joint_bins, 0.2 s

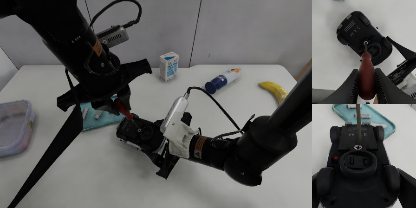R joints 46 113 -21 -6 -60 -19, 234 -16 69, 50 72 -48, 86 -45 23, 80. L joints -47 89 -69 0 59 -66, 230 51 203, 14 -23 -96, 30 -92 26, 19. Camera 3 -15 465, 66 -2 -75, -2 -100 1

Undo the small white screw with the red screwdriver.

128 128 128 128 128 128 98 127 130 126 129 130 63 16
